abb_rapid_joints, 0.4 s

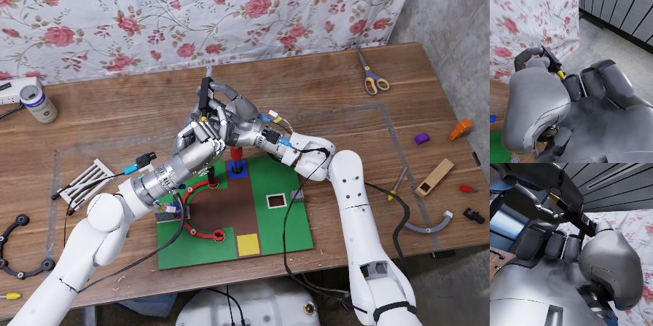R joints -35 -3 0 -84 82 -54 2, 620 27 395, 7 50 87, -25 -83 50, 16, tips -65 -152 223, -62 -177 225, -24 -140 128, -9 -151 127, 10 -155 115. L joints 34 53 41 -110 133 23 30, 578 36 390, 95 -11 29, -25 -84 49, 16, tips -63 160 206, -63 184 206, -31 151 116, -11 156 108, 6 158 101. Camera 112 38 1037, 45 -8 -89, -17 -98 0
T_ROB_R: MoveAbsJ [-34.7,-2.7,-0.1,-83.8,81.5,-54.2,2.1], vmax, fine, tool0;
T_ROB_R: g_MoveTo 16.2;
T_ROB_R: Set_thumb [-64.6,-151.6,223.1];
T_ROB_R: Set_index [-61.8,-176.7,225.2];
T_ROB_R: Set_middle [-23.8,-140.1,127.6];
T_ROB_R: Set_ring [-8.9,-151.2,126.9];
T_ROB_R: Set_little [10.0,-154.8,115.2];
T_ROB_L: MoveAbsJ [34.1,53.1,40.9,-110.4,132.9,22.8,30.2], vmax, fine, tool0;
T_ROB_L: g_MoveTo 15.7;
T_ROB_L: Set_thumb [-63.4,159.8,205.6];
T_ROB_L: Set_index [-63.1,184.2,206.3];
T_ROB_L: Set_middle [-30.5,151.2,115.5];
T_ROB_L: Set_ring [-10.7,155.9,108.2];
T_ROB_L: Set_little [5.9,158.2,101.2];

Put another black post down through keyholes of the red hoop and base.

T_ROB_R: MoveAbsJ [-34.7,-2.7,-0.1,-83.8,81.6,-54.1,2.1], vmax, fine, tool0;
T_ROB_R: g_MoveTo 30.6;
T_ROB_R: Set_thumb [-67.6,-146.6,224.5];
T_ROB_R: Set_index [-63.7,-181.9,226.8];
T_ROB_L: g_MoveTo 0.0;
T_ROB_L: Set_ring [-10.8,155.9,108.1];
